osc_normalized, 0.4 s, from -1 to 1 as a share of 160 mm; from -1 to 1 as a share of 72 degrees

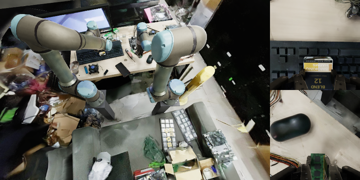R 397 -81 70, 0 0 -100, -73 68 0, 29. L 470 287 50, 7 2 -100, -25 97 0, 51. Camera -347 -6 991, 40 -2 -92, -3 -100 1

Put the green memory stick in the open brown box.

[-0.639, 0.265, 0.197, 0.000, -0.001, 0.063, 1.00, 0.000, 0.000, -0.013, -0.001, 0.002, 0.000, -0.51]
